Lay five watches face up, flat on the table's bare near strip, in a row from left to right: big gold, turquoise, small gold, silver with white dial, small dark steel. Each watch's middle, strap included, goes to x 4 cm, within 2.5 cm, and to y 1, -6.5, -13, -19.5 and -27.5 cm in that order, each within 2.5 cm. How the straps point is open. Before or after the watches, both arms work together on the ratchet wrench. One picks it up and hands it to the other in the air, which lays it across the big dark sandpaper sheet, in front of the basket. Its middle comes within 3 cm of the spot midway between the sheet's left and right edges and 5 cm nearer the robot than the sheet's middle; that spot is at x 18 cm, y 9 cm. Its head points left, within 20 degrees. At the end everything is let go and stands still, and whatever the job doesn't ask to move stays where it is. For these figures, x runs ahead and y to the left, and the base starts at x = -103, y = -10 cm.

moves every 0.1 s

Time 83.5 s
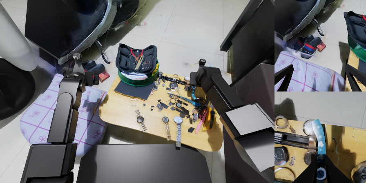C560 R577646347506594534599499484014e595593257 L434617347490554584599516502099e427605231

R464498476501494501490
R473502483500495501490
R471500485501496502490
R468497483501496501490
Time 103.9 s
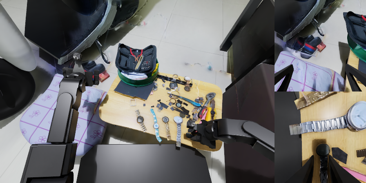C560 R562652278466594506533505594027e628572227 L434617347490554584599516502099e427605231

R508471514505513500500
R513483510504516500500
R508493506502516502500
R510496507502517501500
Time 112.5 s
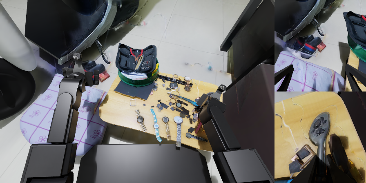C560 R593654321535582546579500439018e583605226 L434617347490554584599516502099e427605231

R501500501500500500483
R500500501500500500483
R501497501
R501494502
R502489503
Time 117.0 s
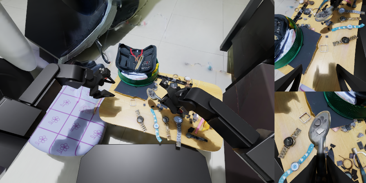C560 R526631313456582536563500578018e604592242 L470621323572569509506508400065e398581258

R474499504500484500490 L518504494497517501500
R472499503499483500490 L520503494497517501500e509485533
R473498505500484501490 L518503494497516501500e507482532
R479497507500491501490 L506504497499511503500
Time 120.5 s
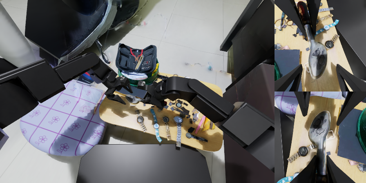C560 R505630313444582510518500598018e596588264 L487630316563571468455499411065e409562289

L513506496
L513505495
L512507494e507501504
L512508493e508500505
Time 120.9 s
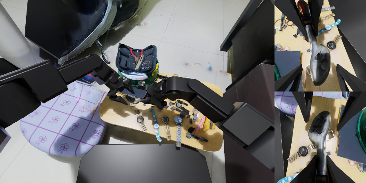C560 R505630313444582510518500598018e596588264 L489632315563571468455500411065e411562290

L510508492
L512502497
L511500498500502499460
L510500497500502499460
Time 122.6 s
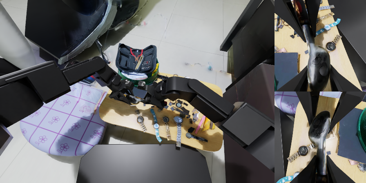C560 R505630312444583510518500598020e596588264 L491634314562571468454499411036e413563291

R499499499500500500533 L504499499
R499500499500500500528 L503500499
R501503498499500500508 L496501500
R502504499 L494501500
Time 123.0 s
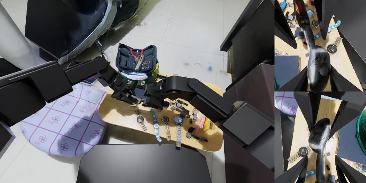C560 R504629313444582510517500598050e595588265 L493634314562571467453500412036e414563291

R502504499 L495501500
R502504499 L496501500
R509492497 L496501500
R517480496 L497501500
R524474495
R533474498
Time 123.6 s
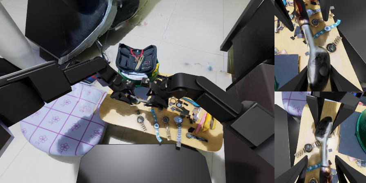C560 R509622310443582508516502599050e600586263 L492634314562571467454500411036e413563291

R524484499
R524491496 L495502508
R531493492 L490503516
R528496493 L490504516
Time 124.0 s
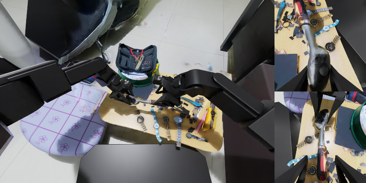C560 R519617309443582510517500599050e609581260 L490635315563570466453499412036e414562292

R527503492 L488503526
R523503489 L486503531
R517502490 L490504527
R514504496 L489507528501497502490
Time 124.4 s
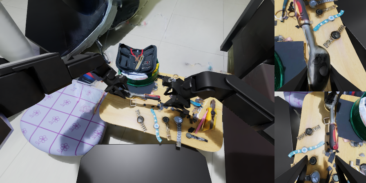C560 R526617308444582510517500599050e614578256 L484636324563570467454500411036e417557296

R503502497 L489511527
R502503496 L492510524
R501502496 L491509523501498503490
R501503496 L492510521
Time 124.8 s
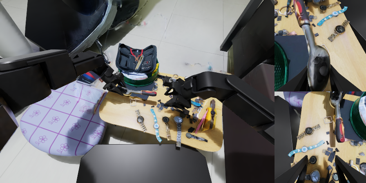C560 R527617307444582510517500599050e615578256 L481639329565569467454500411036e422556299

R500502497 L493513521
R501501498 L495509518
L495506516
L496505515
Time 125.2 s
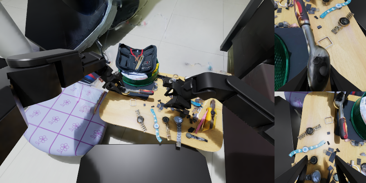C560 R526617307443582509517501599050e615578256 L478644334564569467454499411036e431556302

L497504514
L499503513
L499503512
L498503512
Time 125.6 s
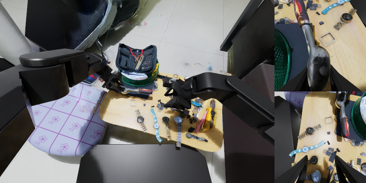C560 R526617306443582509517501599050e615578256 L476646337564569467454500411036e437557303

L498504511
L499503508
L500502505
L501500503
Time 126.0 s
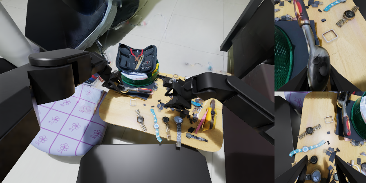C560 R527617306443582509517501599050e615578256 L476647339564570468455500411036e441557304

L502500502
L501500503
L501500503
L502500502
L503500501
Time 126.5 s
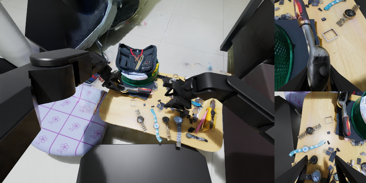C560 R527617306443582509517501599050e615578256 L475648339563571468455500411036e442557304

L502499502
L502499502
hold
L498500501
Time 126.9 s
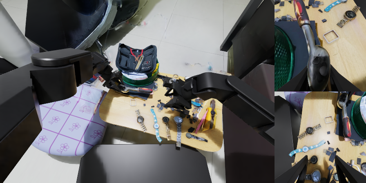C560 R527617306443582509517501599050e615578256 L477647339563570468455500411036e442557304

L498500501
L498500501
L497499502
L498500501
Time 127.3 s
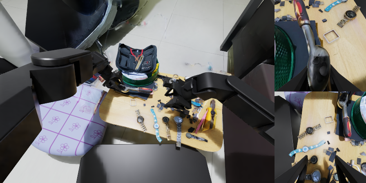C560 R527617306443582509517501599050e615578256 L477647339563570468455500411036e443557304

hold
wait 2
L498507501
L497512502
L499514500500499503490e526510497
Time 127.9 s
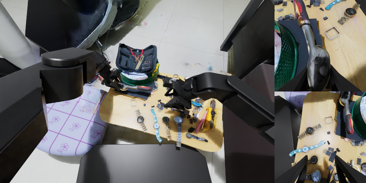C560 R527617306443582509517501599050e615578255 L474648342561572468452501412036e449558305

L502517495499498503490e531514494
L508507496498496495490
L500513498499497502490
R500501502 L500513496
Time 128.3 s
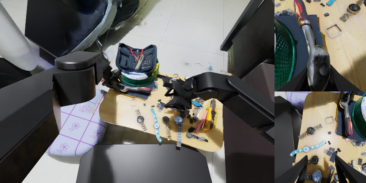C559 R529619306443582508517501599050e618581256 L478652342563571469455501411036e458563304

R500500503 L500513495
R500501503 L499512496
R501500504 L500512495
R501497504 L501510495
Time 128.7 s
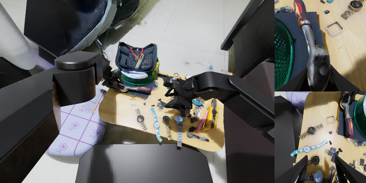C559 R530615307443582508517502599050e619578257 L478649344562572469455501411036e459560306

R500497505 L501510495
R500496505 L500509495
R500496505 L501510496e503507498
R501497503 L500509496
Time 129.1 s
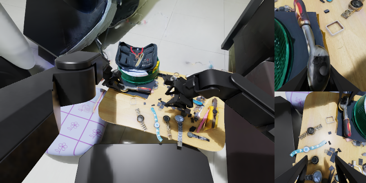C559 R530613308443582509517502599050e619577258 L479649343563571468455500411036e459560306

R500500502 L499509496
L499507496
L500506496499500501517
L500505496499500501517
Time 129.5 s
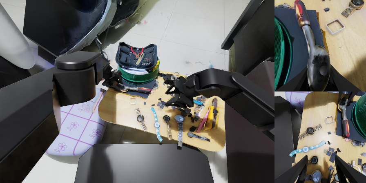C559 R530612308443582509517501599050e619576258 L479649343562572468454500411036e459560306

L500505496499500500515
L500506495
L499505496
L499505496
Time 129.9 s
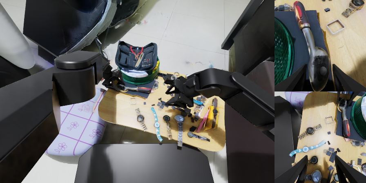C559 R530612308443582509517501599050e619576258 L479649344562572469455500411050e459559306

L499505496
L499505496
L499505496
L499505496
L499505496
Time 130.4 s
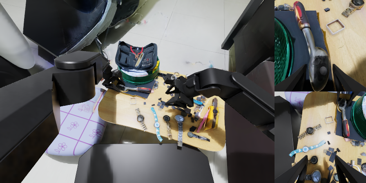C559 R530612308443582509517501599050e619576258 L479649344562572469454501411051e459560306

L500504496
L500504497
L500504497
L500504497
L497499498
L497495498
L494487500
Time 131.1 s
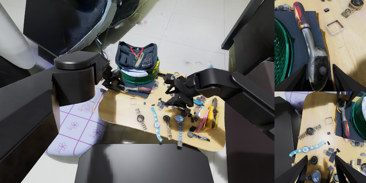C559 R530612308443581510517500599050e619576258 L479649343562571468454500411051e456559306

L490473503
R502500499 L486460508e422470505
R501501498 L481451503502503497500e414470498
R500503497 L488450503505503496500
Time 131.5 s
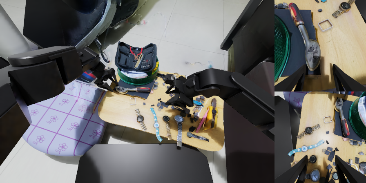C559 R531613309443582510517499599050e619576258 L469642341560573468457495410051e433555304

R500503497 L497459493504504495500
R500503497 L499467488503503495500
R500502498 L502477495502502496500
R500502498 L502487502502501498500
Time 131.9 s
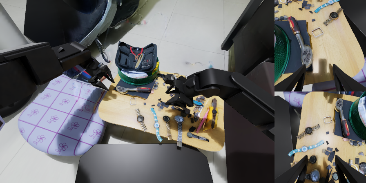C559 R531613309443582510517499599050e619576258 L467633337561572468454499411051e418551300

R500502498 L503494505
R501502498 L504494506
R501502499 L505493505
L504494505
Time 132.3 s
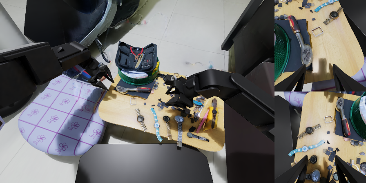C559 R531614309444582510517500598050e619577258 L466633337561572468455499411051e417551300

L503494505
L503495504
L502496503
L502497503
L502497503
L502497502
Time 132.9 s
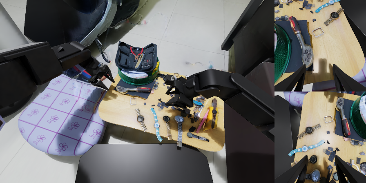C559 R531614309444582510518500598050e619577258 L467632337562572468455499411051e418551300

L501497502
L500498501
hold
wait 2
R499502498500504499493
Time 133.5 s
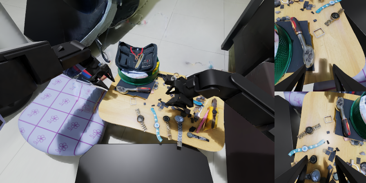C559 R531614309444582510519501598048e619577257 L467632338562572468455500411051e418550300

R498505497500509499493
R495508491500512500500
R490506490500514501500
R488505489500515501500
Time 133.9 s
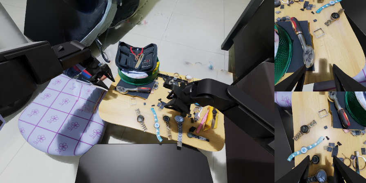C559 R532620307450584520540501592042e617582250 L467632338562572469455500411051e418550300

R488504490500515501500
R489504490500515501500
R489504492500515501500
R489505491500515501500
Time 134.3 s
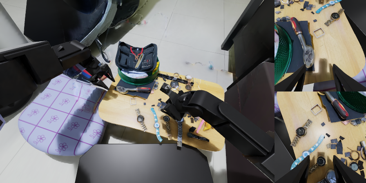C559 R530625305458586531561501579042e611590241 L467632338562572468455500411051e418550300

R490505492500516501500
R490505491499516501500
R490505492500516501500
R489504492500516502500
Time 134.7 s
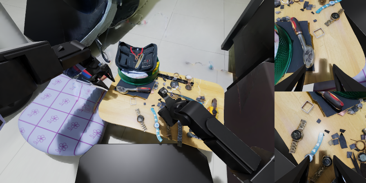C559 R528630302469587539579500561042e602597232 L467632338562572468455500411051e418550300

R490506491499516501500
R491506493499516501500
R491507493499517501500
R493509493499517500500
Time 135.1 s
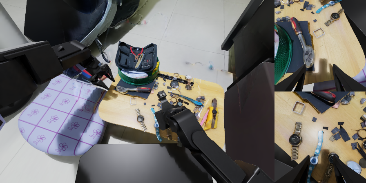C559 R526633299480587546592500540042e591603224 L467632338562572468455500411051e418550300

R492513491498517500500
R494515493498517499500
R493517492498516500500
R495511495498510500500
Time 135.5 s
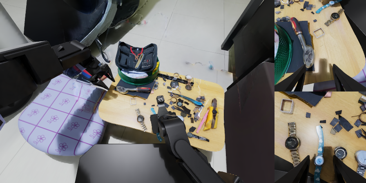C559 R524639296492588547598499518042e580606217 L468632338562572468455500411051e418550300

R497511497498503501500
R501508503
R503510501
R502509500500502499500
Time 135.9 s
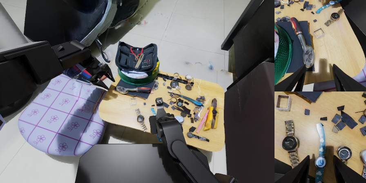C559 R524643296493588547599499517042e578607216 L468632338562572468455500411051e418550300

R502508500
R499508499
R499506501
R499505500
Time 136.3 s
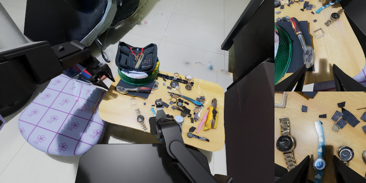C559 R524646296494588548599498516042e578607216 L468632338562572468455500411051e418550300

R499502500
hold
hold
R498499501
R498499501
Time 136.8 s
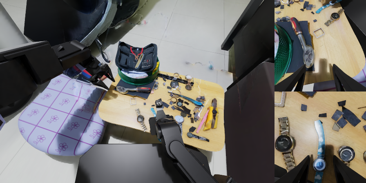C559 R524647296494588547599498516042e577607215 L468632338562572468455500411051e418550300

hold
hold
hold
R499502503500501501492
R498504505500501501492
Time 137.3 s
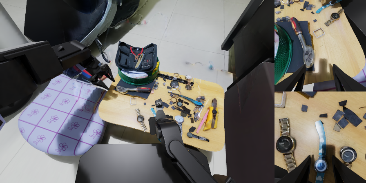C559 R524647296493588547599499515036e577607215 L468632338562572468455500411051e418550300

R499507504
R500506504
R501505504
R501504504
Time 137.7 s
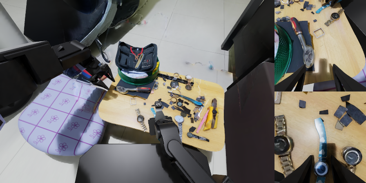C559 R524651296494588547599500515034e576607215 L468632338562572468455500411051e418550300

R500504504
R500504504
R500504503
R500504502
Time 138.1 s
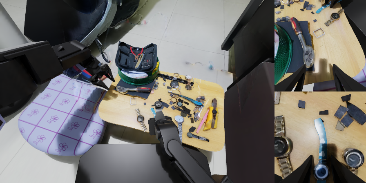C559 R524652297493588548599500514034e576607215 L468632338562572468455500411051e418550300

R501504502
R501504502
R501504501
R501504502
R501504502
R501504502
R501504501
R501503502499500499466
R501503502499500499466
